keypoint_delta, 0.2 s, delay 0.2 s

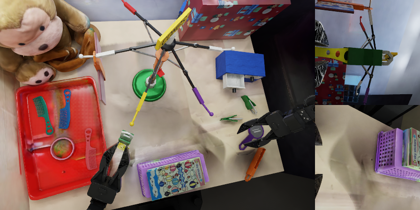R 455 643 -1, -49 79 -37, -43 15 89, 43. L -16 543 -28, 33 -34 88, 93 -4 -37, 21. Camera 731, 17 97 18, 99 -17 0

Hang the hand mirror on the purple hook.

R566508492577543537541527526 L499499500481502507520500492
